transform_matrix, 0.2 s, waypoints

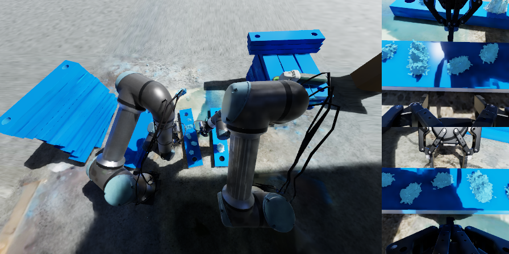R 430 9 26, -13 48 -87, 96 28 0, 0. L 387 158 13, 14 -47 -87, -96 -28 0, 88. Camera 73 -3 940, 41 9 -91, 11 -99 -5
right matrix: -0.245 0.960 -0.134 0.430 0.834 0.279 0.476 0.009 0.495 0.005 -0.869 0.026; gripper: 0.000
left matrix: 0.247 -0.959 0.139 0.387 -0.834 -0.284 -0.473 0.158 0.493 0.001 -0.870 0.013; gripper: 0.088

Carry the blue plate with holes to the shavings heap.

right matrix: -0.245 0.960 -0.136 0.428 0.833 0.280 0.477 0.014 0.496 0.003 -0.868 0.022
left matrix: 0.247 -0.959 0.139 0.388 -0.835 -0.283 -0.473 0.153 0.493 0.000 -0.870 0.009
